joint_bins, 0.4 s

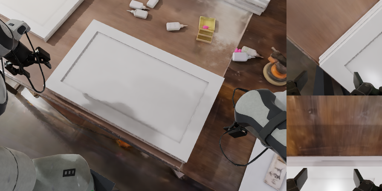R joints 3 1 14 -142 30 145 84, 461 -104 152, 0 29 -96, -100 1 0, 87. L joints 39 0 14 -142 -15 133 16, 294 615 139, 8 -21 -97, 73 -66 20, 88. Camera 106 56 955, 33 18 -93, 47 -88 0

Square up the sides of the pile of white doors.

128 128 128 128 128 128 128 255 124 151 126 165 122 108 81 254
